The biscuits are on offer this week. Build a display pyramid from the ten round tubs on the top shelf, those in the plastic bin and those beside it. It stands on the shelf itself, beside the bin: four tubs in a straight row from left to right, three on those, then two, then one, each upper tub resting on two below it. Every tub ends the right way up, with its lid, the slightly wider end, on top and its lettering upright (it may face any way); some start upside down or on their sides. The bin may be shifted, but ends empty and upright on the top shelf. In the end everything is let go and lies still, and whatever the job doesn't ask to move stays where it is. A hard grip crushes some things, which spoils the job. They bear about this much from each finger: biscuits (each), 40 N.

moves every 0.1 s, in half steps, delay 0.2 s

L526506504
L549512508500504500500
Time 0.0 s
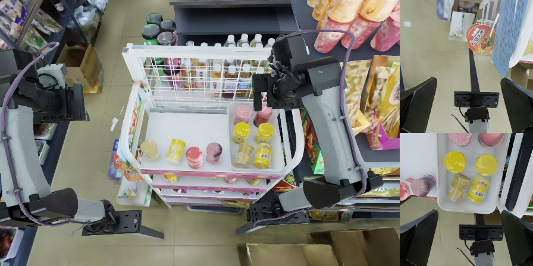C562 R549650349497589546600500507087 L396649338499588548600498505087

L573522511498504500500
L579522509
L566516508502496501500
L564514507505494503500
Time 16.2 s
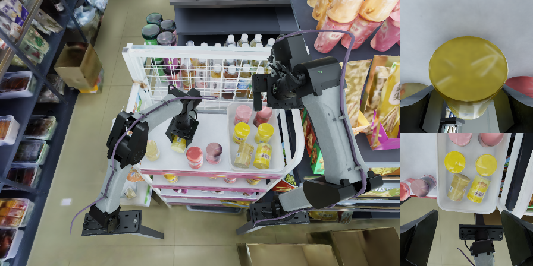C562 R549650349497589546600500507087 L471723351500600491595497468061

L499478502510494498493
L500456508519490493490
L501446514532484486490
L503434522541478482490
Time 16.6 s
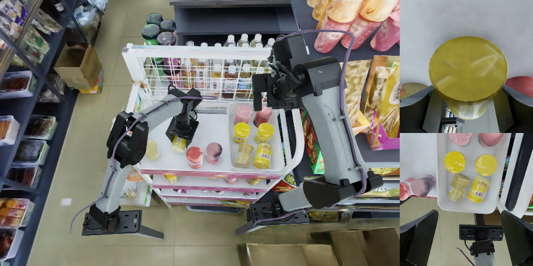C562 R549650349497589546600500507087 L471723351500600492595497468060

L509430535552474479490
L514432548558472475490
L515442552560470475490
L517448551560470475490
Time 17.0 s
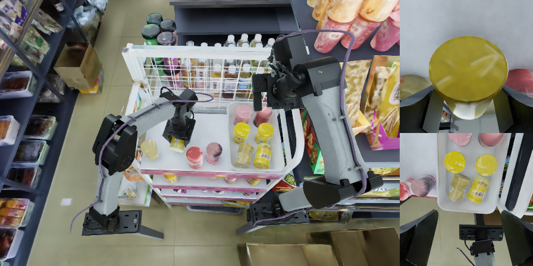C562 R549650349497589546600500507087 L470718350506600505597495475060

L519448553560470475490
L523444558564472474490
L526440562566472474490
L527436561567474471490
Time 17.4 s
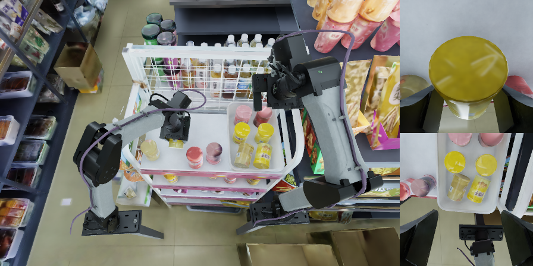C562 R549650349497589546600500507087 L469716352511596526599492486060

L530434563567474471490
L528430563569472471490
L528428565571472470490
L528426563573472470490
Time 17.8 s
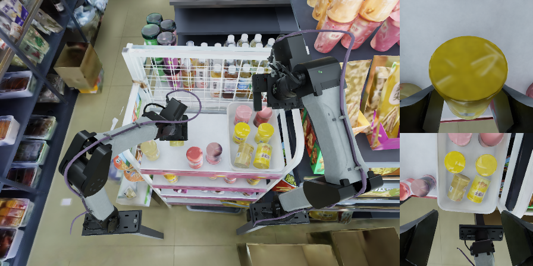C562 R549650349497589546600500507087 L469715356514587547599488494060

L526422566572472468490
L526418566574472467490
L526416564576474467490
L523412560578474466490
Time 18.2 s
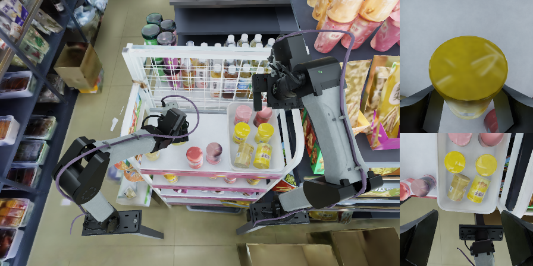C562 R549650349497589546600500507087 L470715360513573567599483500060

L521406561580474466490
L517402562580474466490
L512404559579476468490
L505418552576478475490
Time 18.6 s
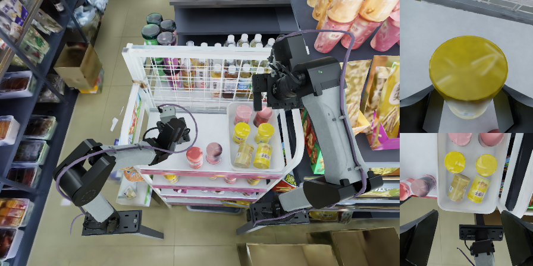C562 R549650349497589546600500507087 L471714364511552585597476502060

L498430544574482484490
L497434538573486488490
L499442529564494501490
L499450521556502511490
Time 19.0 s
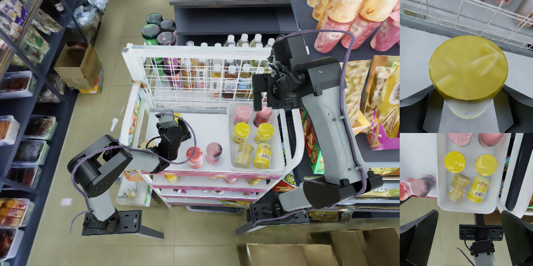C562 R549650349497589546600500507087 L471713370507528596596472501060

L501458512542508519490
L501468504529512524490
L502466501520510516490
L506474501515510511490
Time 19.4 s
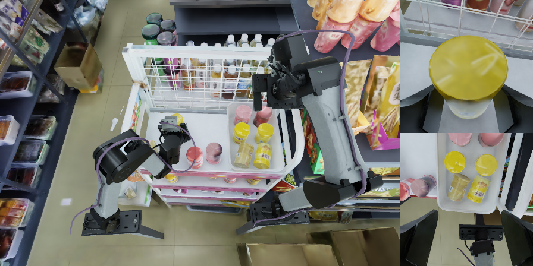C562 R549650349497589546600500507087 L470716373506513599599485495060

L510484498512510507490
L509494496510510506490
L509494496509508504490
L509490496508508500490
